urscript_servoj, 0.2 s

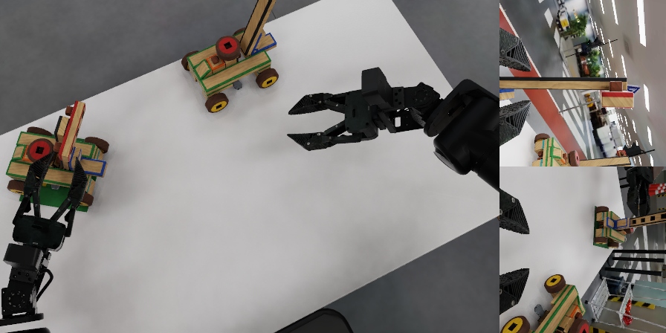R joints -23 -58 35 -84 -40 4 45, 523 -243 124, 44 76 -47, 87 -50 0, 45. L joints -19 32 -27 -70 19 -23 -19, 626 173 170, 81 -59 0, -56 -77 -30, 38. Camera 221 -8 1004, 28 -13 -95, -43 -90 0
servoj([-0.4093, -1.0074, 0.6162, -1.4610, -0.7016, 0.0755, 0.7875]) # right
rq_move(134) # right
servoj([-0.3403, 0.5669, -0.4773, -1.2304, 0.3391, -0.3971, -0.3274]) # left
rq_move(152) # left

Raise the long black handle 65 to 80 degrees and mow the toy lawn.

rq_move(133) # right
servoj([-0.2264, 0.6557, -0.4406, -1.3384, 0.3782, -0.4192, -0.3100]) # left
rq_move(149) # left
